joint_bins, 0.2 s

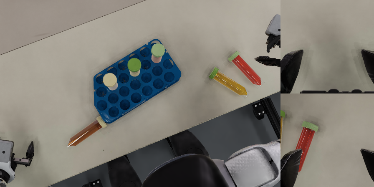R joints 7 -73 -27 18 14 24 78, 218 -388 87, 42 28 -86, 59 -81 3, 82. L joints -1 57 19 10 -14 23 -56, 278 331 35, 64 -29 -71, -55 -82 -16, 82. Camera 136 23 847, 14 -7 -99, -43 -90 0

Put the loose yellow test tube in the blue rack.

143 129 117 98 131 152 122 229 128 128 128 128 128 128 128 255
